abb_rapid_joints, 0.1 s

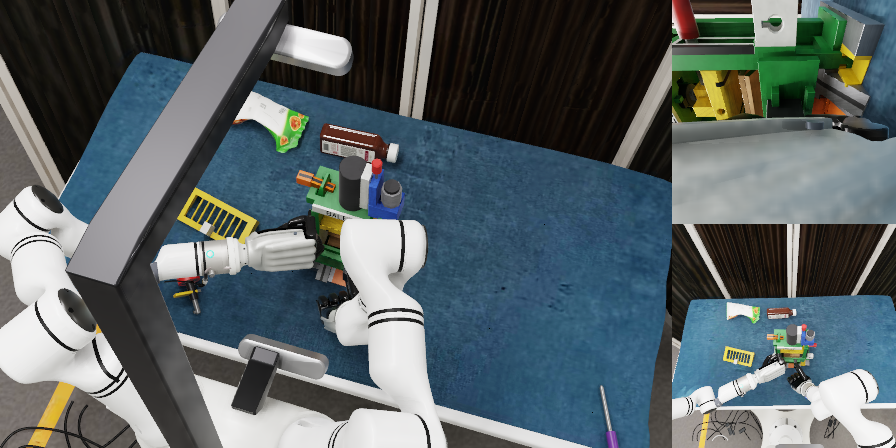R joints 108 -96 -23 -102 -5 32 -185, 396 -37 65, 97 24 -4, -4 0 -100, 32, tips -14 76 140, -26 124 139, -27 81 80, -45 84 77, -63 89 72. L joints -45 -91 -8 -79 113 54 87, 416 54 151, 86 -2 -51, -3 -100 0, 15, tips 11 84 137, 24 117 136, 30 85 81, 49 88 78, 67 93 74. Camera -295 -242 1502, 47 16 -87, 31 -95 0
T_ROB_R: MoveAbsJ [108.1,-95.7,-22.5,-101.6,-5.2,32.4,-185.1], vmax, fine, tool0;
T_ROB_R: g_MoveTo 31.7;
T_ROB_R: Set_thumb [-14.1,76.3,139.6];
T_ROB_R: Set_index [-26.0,124.2,139.3];
T_ROB_R: Set_middle [-27.2,80.6,80.3];
T_ROB_R: Set_ring [-45.2,84.1,76.9];
T_ROB_R: Set_little [-63.2,88.6,71.8];
T_ROB_L: MoveAbsJ [-44.7,-91.5,-8.0,-79.4,112.8,53.6,87.2], vmax, fine, tool0;
T_ROB_L: g_MoveTo 14.6;
T_ROB_L: Set_thumb [10.9,83.8,137.0];
T_ROB_L: Set_index [24.2,116.9,135.6];
T_ROB_L: Set_middle [30.4,85.3,81.1];
T_ROB_L: Set_ring [48.8,88.4,78.5];
T_ROB_L: Set_little [66.5,93.2,74.0];

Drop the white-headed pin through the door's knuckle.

T_ROB_R: g_MoveTo 9.2;
T_ROB_R: Set_thumb [-14.1,76.2,139.7];
T_ROB_R: Set_index [-26.0,124.1,139.3];
T_ROB_R: Set_little [-63.2,88.6,71.7];
T_ROB_L: MoveAbsJ [-44.6,-92.0,-7.8,-78.6,113.0,53.9,86.9], vmax, fine, tool0;
T_ROB_L: g_MoveTo 0.0;
T_ROB_L: Set_thumb [10.8,83.7,137.1];
T_ROB_L: Set_index [24.2,116.4,135.3];
T_ROB_L: Set_ring [48.8,88.4,78.4];
